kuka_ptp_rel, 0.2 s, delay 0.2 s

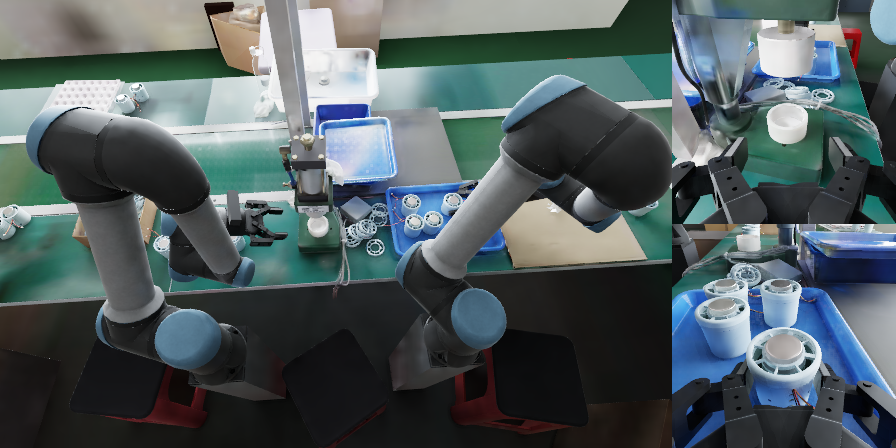R joints -235 -63 118 -87 -54 -160, 400 -399 37, 9 90 -42, 100 -10 0, 51. L joints -199 -61 154 -229 -142 37, 323 133 119, 16 -89 -43, -98 -17 0, 72. Camera -173 -4 945, 50 -2 -86, -6 -100 -2

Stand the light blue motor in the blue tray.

R: PTP_REL {A1 0.05, A2 -0.01, A3 -0.07, A4 0.05, A5 -0.01, A6 -0.01}
R: GRIP(76.6)
L: GRIP(72.2)
